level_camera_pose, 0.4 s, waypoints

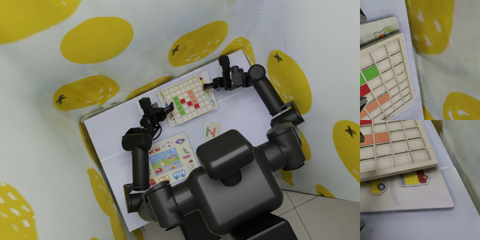R 160 1357 466, -50 86 0, 85 50 16, 90. L -81 1336 378, 36 56 74, 88 -46 -9, 89. Camera 1410, 0 98 21, 100 0 0
R540839366450586500585550516090 L480834345536556574588454491089

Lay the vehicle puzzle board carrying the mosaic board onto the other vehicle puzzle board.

R540840368450586500585550516090 L481836345537556574588454491090
